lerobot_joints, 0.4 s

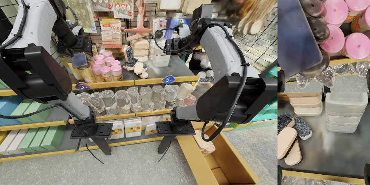R joints -6 60 75 -54 -18 -10, 297 -214 233, 77 21 -60, 22 -97 -6, 98. L joints 12 76 97 -84 7 10, 271 268 220, 47 -2 -88, 0 -100 2, 98. Camera -246 -2 469, 69 -4 -72, -4 -100 2
{"right_j1.pos": -6.4, "right_j2.pos": 60.1, "right_j3.pos": 74.5, "right_j4.pos": -53.6, "right_j5.pos": -17.5, "right_j6.pos": -9.6, "right_grip.pos": 100, "left_j1.pos": 12.2, "left_j2.pos": 76.1, "left_j3.pos": 97.2, "left_j4.pos": -84.0, "left_j5.pos": 6.8, "left_j6.pos": 10.4, "left_grip.pos": 100}

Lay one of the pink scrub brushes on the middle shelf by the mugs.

{"right_j1.pos": 1.3, "right_j2.pos": 53.1, "right_j3.pos": 51.6, "right_j4.pos": -16.2, "right_j5.pos": -31.3, "right_j6.pos": -6.9, "right_grip.pos": 100, "left_j1.pos": 12.2, "left_j2.pos": 76.1, "left_j3.pos": 97.2, "left_j4.pos": -84.0, "left_j5.pos": 6.8, "left_j6.pos": 10.4, "left_grip.pos": 100}
